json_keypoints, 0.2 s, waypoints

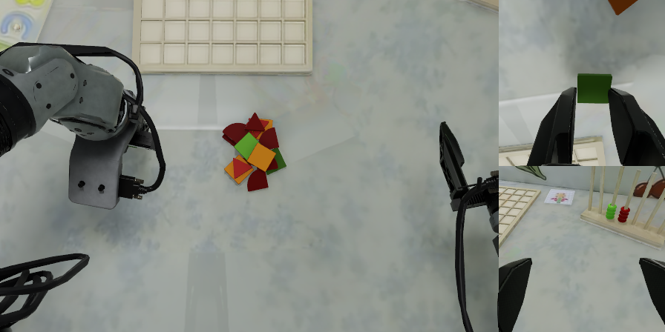R 275 -232 110, 93 19 -32, 20 -98 -1, 82. L 271 154 30, 1 2 -100, 16 99 2, 24. Camera 151 5 686, 13 1 -99, 3 -100 0
{"right": {"points": [162.9, -254.9, 147.7, 264.6, -182.4, 110.3, 284.5, -282.3, 109.4]}, "left": {"points": [269.6, 151.4, 149.5, 274.8, 175.6, 30.1, 267.8, 132.6, 29.0]}}

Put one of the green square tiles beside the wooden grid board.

{"right": {"points": [162.6, -255.6, 147.4, 264.1, -183.0, 109.8, 284.1, -282.8, 109.0]}, "left": {"points": [270.8, 153.4, 143.2, 276.5, 173.3, 23.9, 271.5, 141.1, 22.7]}}
